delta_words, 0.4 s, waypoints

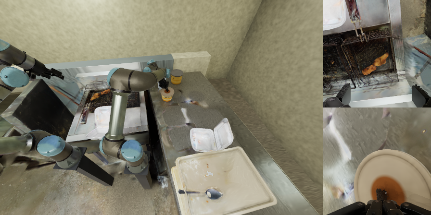R 59 781 941, 51 81 -29, -70 58 41, 0. L -703 464 685, 2 87 50, -100 0 4, 87. Camera 898, 0 74 67, 100 0 0

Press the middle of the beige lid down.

R left 14 up 49 away 19 tipaway 0 open 40
